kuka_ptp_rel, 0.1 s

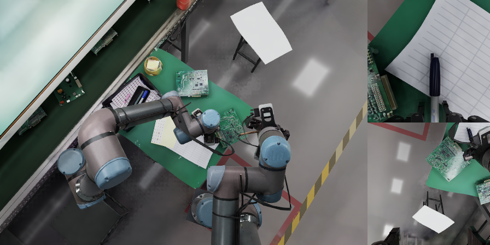R joints -72 -54 -111 -77 82 17, 379 -376 423, 49 -1 -87, 2 100 0, 88. L joints -132 -118 -102 -50 90 -67, 350 -186 19, 0 0 -100, -42 91 0, 25. Camera 65 -165 1467, 20 7 -98, 34 -94 1

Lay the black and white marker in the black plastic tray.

L: GRIP(22.1)
